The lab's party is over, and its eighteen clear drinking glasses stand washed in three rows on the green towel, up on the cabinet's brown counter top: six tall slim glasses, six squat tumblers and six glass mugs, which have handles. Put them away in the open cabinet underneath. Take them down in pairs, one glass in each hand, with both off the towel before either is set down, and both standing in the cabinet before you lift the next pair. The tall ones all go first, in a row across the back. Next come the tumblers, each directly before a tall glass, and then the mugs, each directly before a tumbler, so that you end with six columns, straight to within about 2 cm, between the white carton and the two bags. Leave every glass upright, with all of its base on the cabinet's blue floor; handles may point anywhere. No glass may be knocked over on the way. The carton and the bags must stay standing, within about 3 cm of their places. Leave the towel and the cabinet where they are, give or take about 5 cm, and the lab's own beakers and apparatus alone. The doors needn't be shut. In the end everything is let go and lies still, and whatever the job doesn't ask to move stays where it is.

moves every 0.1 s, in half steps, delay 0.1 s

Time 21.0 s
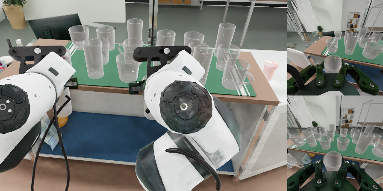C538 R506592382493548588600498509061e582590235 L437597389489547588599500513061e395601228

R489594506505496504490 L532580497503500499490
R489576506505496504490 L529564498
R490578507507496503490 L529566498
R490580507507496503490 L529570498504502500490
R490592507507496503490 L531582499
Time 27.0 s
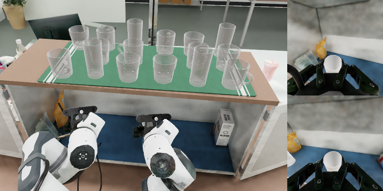C538 R507671423493544590600498509061e554614267 L436672430479543588597501523061e440610269

R494526576 L500522581495502498490
R494522561 L503518565495502496490
R495520568 L502518573495502496490
R497518573 L502518578495504498490
R498520582 L501520589495504498490
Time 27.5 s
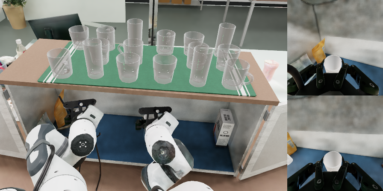C538 R509674434493544589600499508061e552614278 L433674441479543588597500523061e444610282

R494516566 L506516569495504498490
R496514571 L505516575495502498490
R494514570 L505514575495504496490
R494516572 L506514578495504496490
R494514566 L507514571495504496490
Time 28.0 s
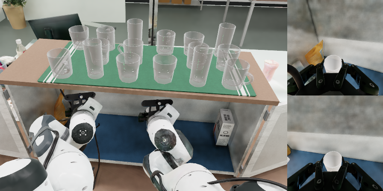C538 R512676448493545589600499508061e552615292 L429676456478543588597501523061e446609298

R493514558 L508512565495504496490
R491512549 L511508553495504496490
R488512541 L515506544495504496490
R487512534 L516506536495504496490
R487512529 L516506532495504496490
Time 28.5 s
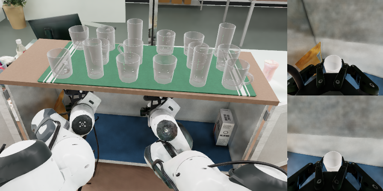C538 R513676458493545589600499508061e554616301 L427678466478543587597501524061e446610309

R488512527 L516506527497504497490
R490514526 L514504526
R490514526 L514504526
R492514527 L514502528
R490514522 L515502525
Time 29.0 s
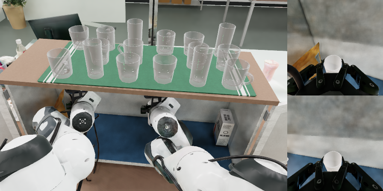C538 R514677461492546589600500509061e555616305 L426678469479544587597501523061e445610313

R488514517 L516502518
R488514512 L518502515
R487514509 L517502510
R487514509 L517502510
R491510511 L516500509
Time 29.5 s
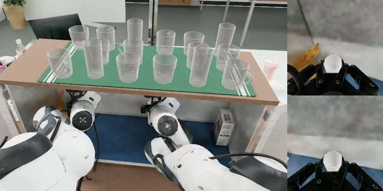C538 R513677462492546588600499510061e555616306 L426679471479544587597501523061e445610315

R494506508 L514500508
R498504505 L508500506
L505500502
hold
hold
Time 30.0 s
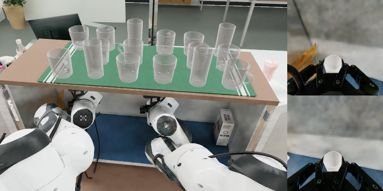C538 R512679464491546588599499510061e555618308 L428678472481545587598500521061e444609316

R501496498 L500502496
R501496498 L499502497
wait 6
R500506513 L494508513
R497516530 L489518528
R496528542 L488530541
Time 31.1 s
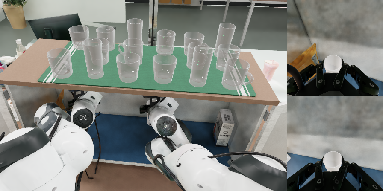C538 R512679464491546589599499510061e555618308 L429679472481545587598499522061e444609317

R495536548 L491536549
R496544547 L495534548
R493538534 L500526539
R491536524 L504524530
R491532516 L507522523
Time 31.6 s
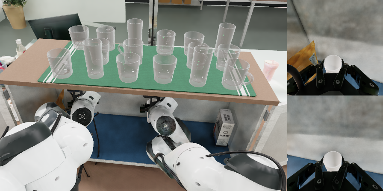C538 R513683470491544589599499510061e556624314 L425684477480547586597499523061e443611323

R492530512 L509522519
R495530511 L507522519
R497526512 L505518518
R499526513 L503518517
R499528511 L503520517
